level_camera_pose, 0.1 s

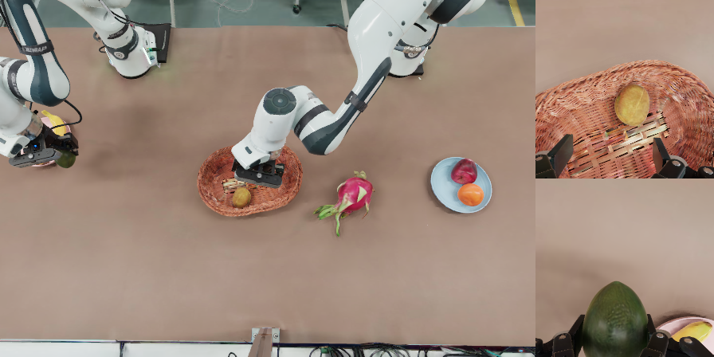R -664 925 424, -3 100 2, -96 -2 -28, 58. L -56 915 330, -21 97 -15, -97 -19 14, 79. Camera 1050, -1 94 34, 100 2 0
R334731356497600502404498472058 L486729333479597485403481514079

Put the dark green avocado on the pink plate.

R314732368500600500404500472018 L475730330481597482402483514079
